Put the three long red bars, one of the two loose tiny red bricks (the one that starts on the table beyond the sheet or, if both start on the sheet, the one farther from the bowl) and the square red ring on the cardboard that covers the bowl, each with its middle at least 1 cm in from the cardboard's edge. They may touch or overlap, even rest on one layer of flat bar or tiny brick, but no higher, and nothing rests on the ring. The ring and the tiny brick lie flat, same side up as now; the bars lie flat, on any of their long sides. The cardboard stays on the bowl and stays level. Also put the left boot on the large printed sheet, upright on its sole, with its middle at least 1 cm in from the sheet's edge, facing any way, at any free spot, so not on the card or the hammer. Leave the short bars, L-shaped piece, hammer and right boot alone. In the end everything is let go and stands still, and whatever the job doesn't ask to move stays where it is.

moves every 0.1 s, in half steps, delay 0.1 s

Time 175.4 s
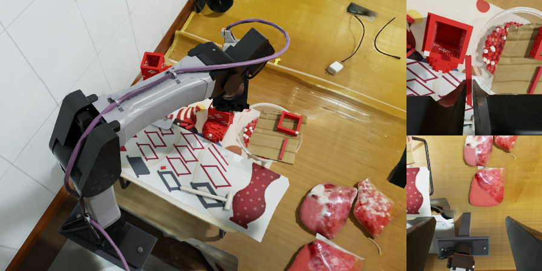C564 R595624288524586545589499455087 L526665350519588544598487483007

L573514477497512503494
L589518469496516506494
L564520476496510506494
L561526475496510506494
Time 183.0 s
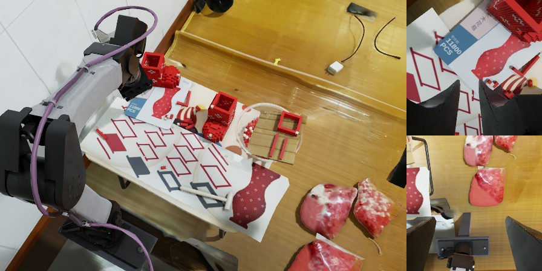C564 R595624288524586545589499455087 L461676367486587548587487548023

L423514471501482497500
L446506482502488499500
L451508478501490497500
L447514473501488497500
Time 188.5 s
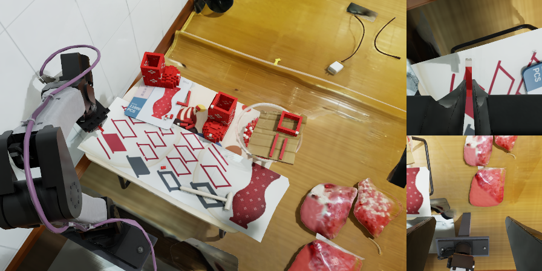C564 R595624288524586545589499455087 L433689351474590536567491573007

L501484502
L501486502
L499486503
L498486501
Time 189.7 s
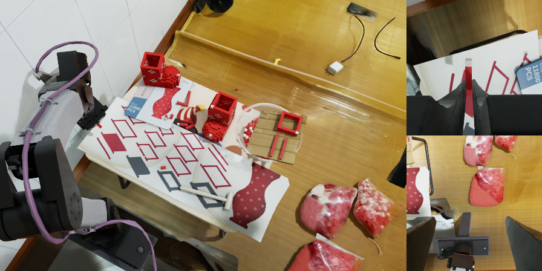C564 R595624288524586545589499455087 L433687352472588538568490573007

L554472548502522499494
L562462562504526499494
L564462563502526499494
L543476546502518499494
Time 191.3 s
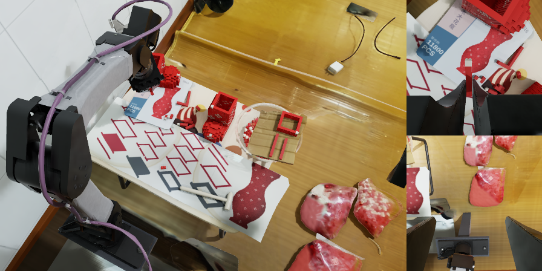C564 R595624288524586545589499455087 L473672371493587548594488534007

L565488520500518500494
L572488516498520501494
L587486516498524501494
L568490517500520500494
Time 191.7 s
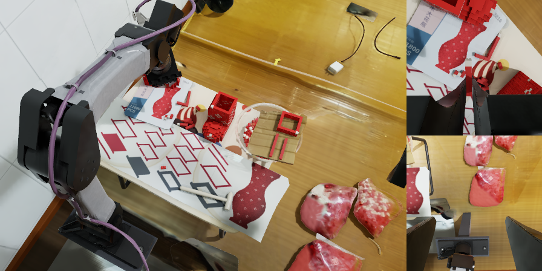C564 R595624288524586545589499455087 L485669372499587549597489523007

L566492511500518500494
L573492507498520501494
L589490505498524501494
L570494506498520501494
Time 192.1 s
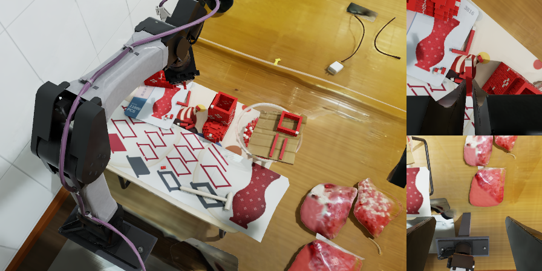C564 R595624288524586545589499455087 L497667372504587549599489513007

L569498502498518501494
L574498498498520501494
L590498494497524499494
L571500495498518501494
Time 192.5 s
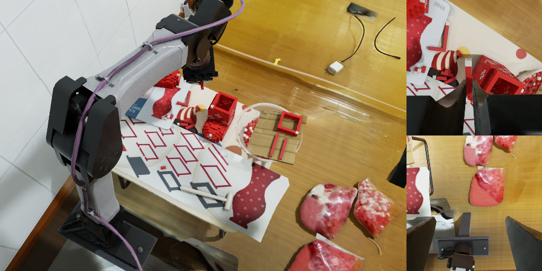C564 R595624288524586545589499455087 L508666371509587548599489502007

L569504491496518501494
L574504487496520501494
L590506483496524501494
L570508487496518501494
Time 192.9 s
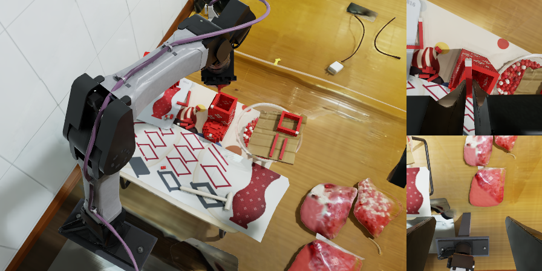C564 R595624288524586545589499455087 L519665367513588546599490492007

L568510483496518501494
L573512477496520501494
L585514470496522501494
L568516477496518501494
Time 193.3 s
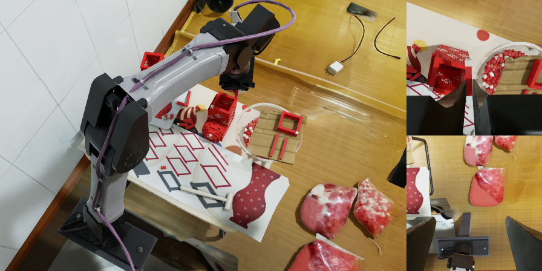C564 R595624288524586545589499455087 L530665363517588544598490482007

L564524476495518504494
L566528471493518505494
L576534465494522507494
L563532470493518505494
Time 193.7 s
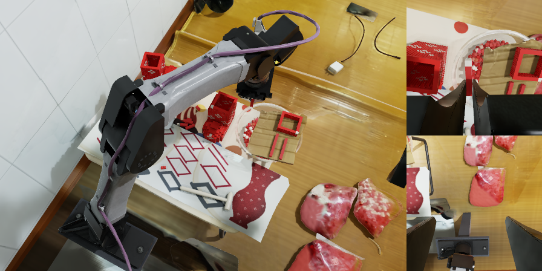C564 R595624288524586545589499455087 L540668357519589541596492474007

L550542475492516507494
L538548481492512507494
L535552485490510508494
L534552483490510508494
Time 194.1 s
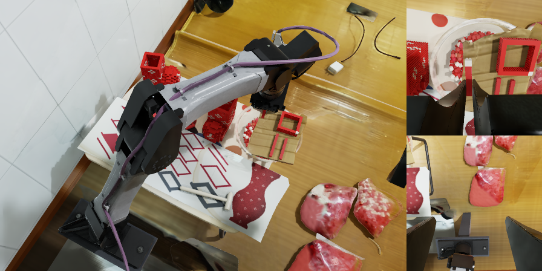C564 R595624288524586545589499455087 L546673353517591537595495468007

L531540486492510507494
L522536492493508505494
L518532496495506504494
L513532500495504504494
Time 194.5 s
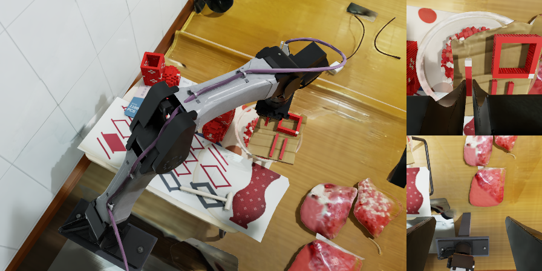C564 R595624288524586545589499455087 L548678351515593535594498465007

L513534500493504505494
L513536500493504505494
L512534498493504505494
L512532498494504502494
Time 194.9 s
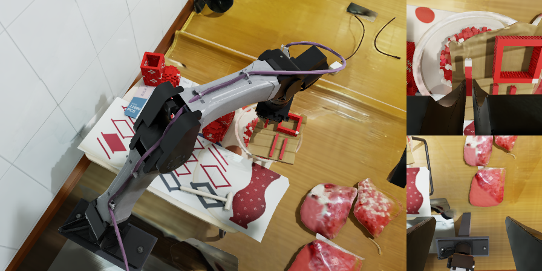C564 R595624288524586545589499455087 L548681351513593533594500465007

L512524498494504502494
L512522498
L512522498
L512520498
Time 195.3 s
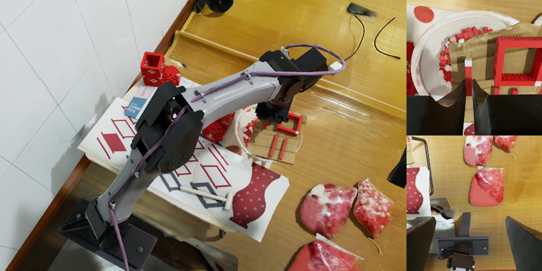C564 R595624288524586545589499455087 L548682351512594533594500465007

L512518498
L512518498
L509516496
L507508497
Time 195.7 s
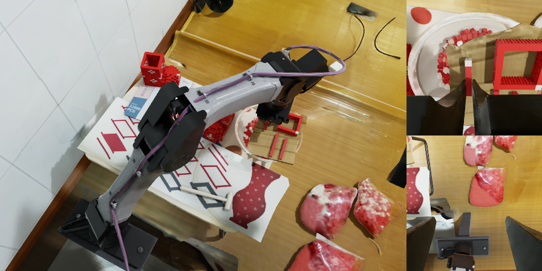C564 R595624288524586545589499455087 L549684351512594532593500464007

L506500498
L502496499
hold
hold
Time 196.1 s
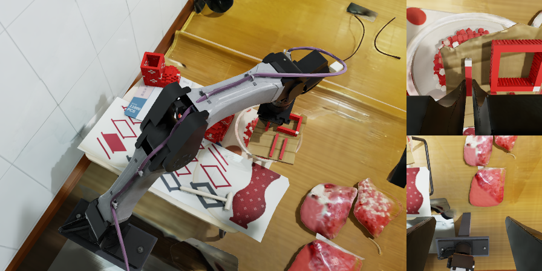C564 R595624288524586545589499455087 L550684351513594531593499464007

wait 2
L500500500502500499514
L500498500502498499511
L500498500502498499509
hold
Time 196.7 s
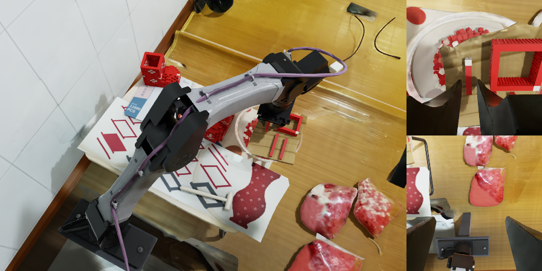C564 R595624288524586545589499455087 L550684350513594531593499463018

L499488503503498497500
L499478503505498496500
L495446508509498490500
L491414516513496482500
L478386532516494479500
L464368546519494476500
L444392562516492481500
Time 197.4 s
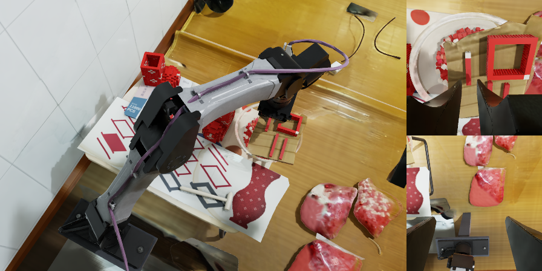C564 R595624288524586545589499455087 L549673352519592535593495464018

L432422570512492487500
L431448567510494492500
L430468558505496496500
L429474555504498499500
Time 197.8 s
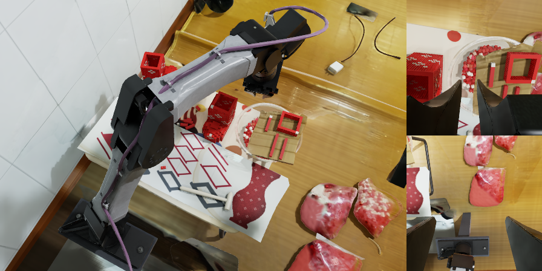C564 R595624288524586545589499455087 L539665364520589542595493470018

L429470555505498496500
L424470554507498497540
L424472552507496497540
L423474550506496498540
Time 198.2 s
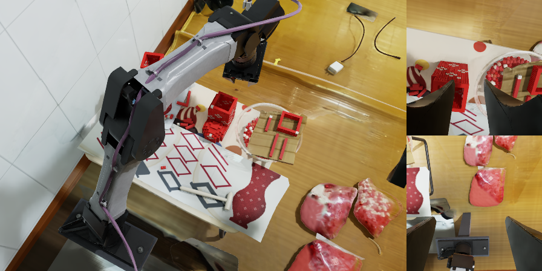C564 R595624288524586545589499455087 L527665374518589543596494473057

L421476547504498499524
L419480546504498499515
L418482544504498499500
L419480539506498498500
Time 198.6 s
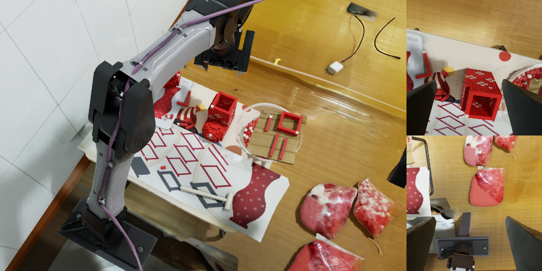C564 R595624288524586545589499455087 L515666382515589543597495477080

L418480537506498500500
L417480535504498500500
L415482534504498500500
L413484531504498499500
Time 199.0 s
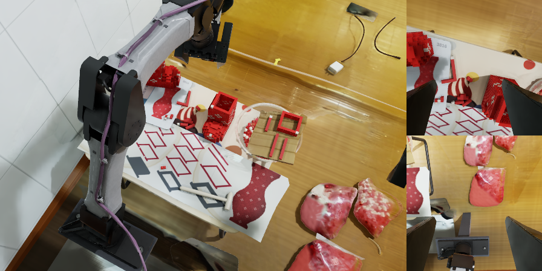C564 R595624288524586545589499455087 L502667389512589544598497480080

L412488529504498499500
L413488524504498500500
L414486522504498500500
L415486519504498500500
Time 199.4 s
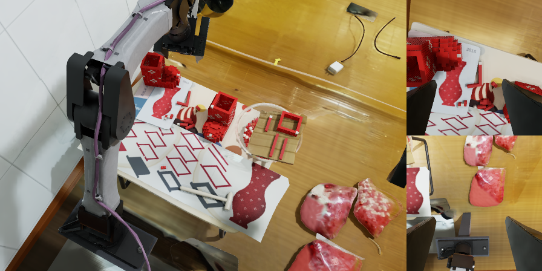C564 R595624288524586545589499455087 L488669394508590543599499484080

L441482514
L448484509506500498500
L453486505504500499500
L450488504
